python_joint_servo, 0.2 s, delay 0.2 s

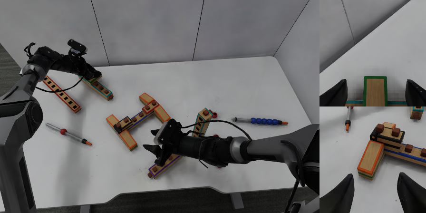R joints 46 104 -37 -23 -33 12, 259 30 103, 42 76 -49, 87 -49 -1, 46. L joints 10 141 -120 -39 51 68, 594 263 83, 47 -44 -77, -68 -74 0, 62. Camera -3 8 704, 54 -2 -84, -5 -100 -1
right.servo_j([0.804, 1.807, -0.650, -0.409, -0.570, 0.202])
right.gripper.move(0.046)
left.servo_j([0.166, 2.468, -2.099, -0.673, 0.889, 1.187])
left.gripper.move(0.062)

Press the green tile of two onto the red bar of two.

left.servo_j([0.166, 2.488, -2.070, -0.707, 0.843, 1.228])
left.gripper.move(0.061)
